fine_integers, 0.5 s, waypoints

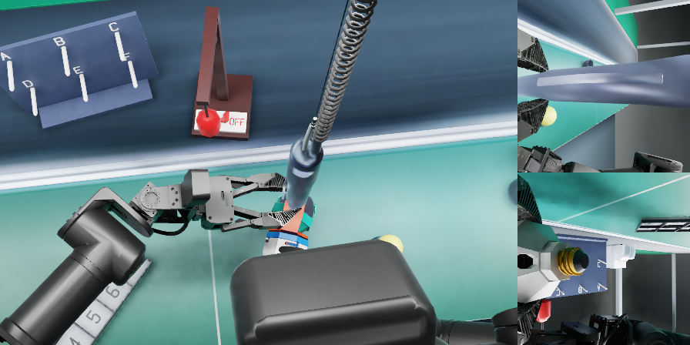R 247 -3 105, 64 77 0, 0 1 100, 80. L 307 -39 225, 0 -97 -25, -100 0 0, 32. Camera 69 50 1217, 29 -3 -96, -11 -99 0
24710,-321,10540,6516,18235,18137,7985,30712,-3887,22502,13909,-13985,10807,3201

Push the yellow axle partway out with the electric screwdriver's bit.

25023,-22,10553,6517,18230,18162,6567,30715,-3881,22511,13903,-13998,10804,1712
